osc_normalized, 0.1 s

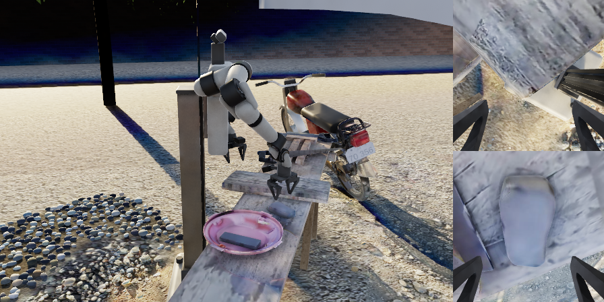R 305 -310 86, 0 0 -100, 76 65 0, 84. L 115 90 85, 20 -37 -90, -88 -47 0, 79. Base. Camera 74 -1857 845, 0 94 -34, 100 0 0

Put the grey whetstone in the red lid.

[-0.031, 0.003, -0.084, 0.005, 0.018, -0.004, -0.90, 0.000, 0.000, 0.000, 0.000, 0.000, 0.000, -0.77, 0.000, 0.000, 0.000]
